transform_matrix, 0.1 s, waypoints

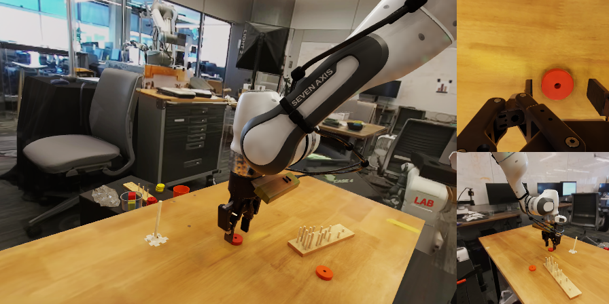R 635 153 25, -1 0 -100, -9 100 0, 62. Camera 291 578 401, 66 -69 -30, -68 -72 13
matrix: -0.996 -0.091 -0.006 0.635 -0.091 0.996 -0.001 0.153 0.006 -0.001 -1.000 0.025; gripper: 0.062

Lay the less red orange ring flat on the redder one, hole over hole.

matrix: -0.996 -0.087 -0.005 0.589 -0.087 0.996 0.004 0.149 0.004 0.004 -1.000 0.045; gripper: 0.072
